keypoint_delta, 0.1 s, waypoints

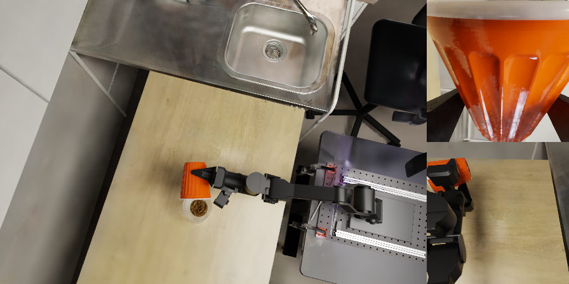R -51 953 135, -98 -2 22, -1 -100 -9, 77. Camera 1186, 0 97 24, 100 0 0

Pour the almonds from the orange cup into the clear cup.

R500506504500497496501506506
